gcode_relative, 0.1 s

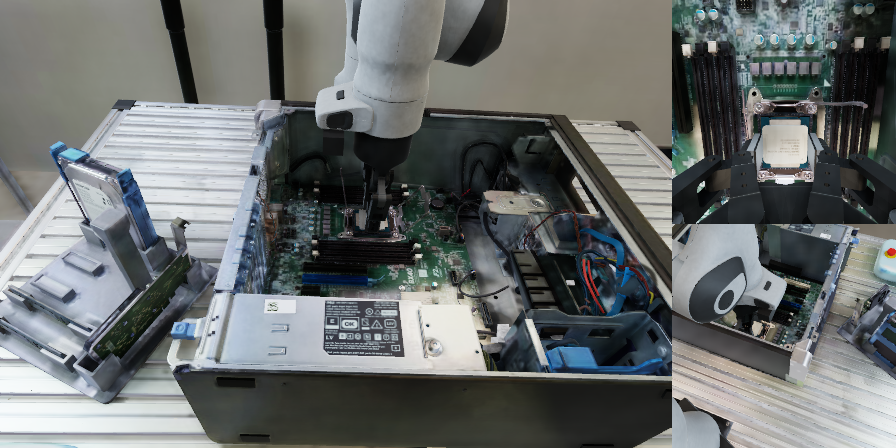R 303 90 48, 0 0 -100, -95 -32 0, 39. Camera 753 162 459, -69 -19 -70, -32 95 5

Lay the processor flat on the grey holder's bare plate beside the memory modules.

G91 G1 X-0.4 Y-0.2 Z6.0 A0.0 B0.0 C0.0 S29.9
